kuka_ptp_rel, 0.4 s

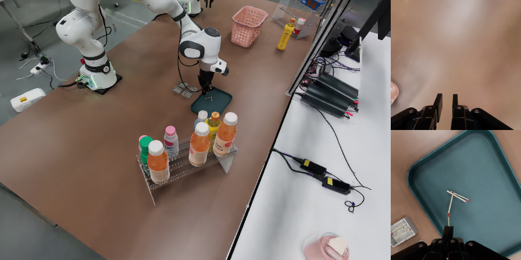R joints 6 27 12 -119 -8 144 -34, 557 -338 61, -2 0 -100, 85 -53 -2, 1. L joints -58 -9 4 -129 0 125 2, 320 124 292, 4 -7 -100, -80 -60 1, 18. Camera 888 -1139 884, -24 54 -81, 87 49 6

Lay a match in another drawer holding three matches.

R: PTP_REL {A1 0.74, A2 -0.10, A3 -0.68, A4 0.25, A5 0.60, A6 -0.50, A7 -0.54}
R: GRIP(0.2)
L: GRIP(17.8)
